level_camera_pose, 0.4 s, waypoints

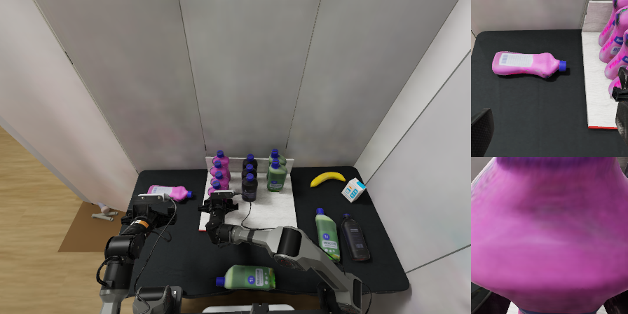R -87 846 484, -3 52 86, 100 0 4, 65. L -274 675 345, -1 65 76, 100 -1 3, 99. Camera 975, -1 76 65, 100 2 0
R478712371497552586600500504065 L431669336499565576600499503099

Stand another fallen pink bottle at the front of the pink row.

R478717372496553584600501505100 L431669336499565576600499503100
